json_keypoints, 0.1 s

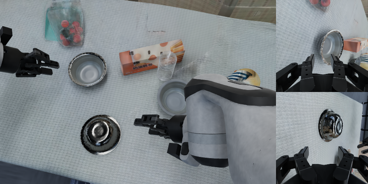R 381 28 84, 1 76 -65, 1 65 76, 64. L 484 376 100, 35 -59 -73, 37 -63 68, 36. Camera 206 4 785, 37 10 -92, 26 -96 0
{"right": {"points": [380.3, -63.6, 161.4, 380.5, 0.6, 51.7, 381.5, 55.0, 115.8]}, "left": {"points": [441.9, 446.4, 187.4, 494.3, 358.4, 118.8, 473.3, 393.6, 80.6]}}

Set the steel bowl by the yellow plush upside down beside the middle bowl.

{"right": {"points": [392.8, -136.4, 186.4, 400.6, -74.0, 77.5, 409.2, -23.7, 132.9]}, "left": {"points": [441.7, 446.3, 187.5, 494.1, 358.4, 118.8, 473.1, 393.4, 80.7]}}
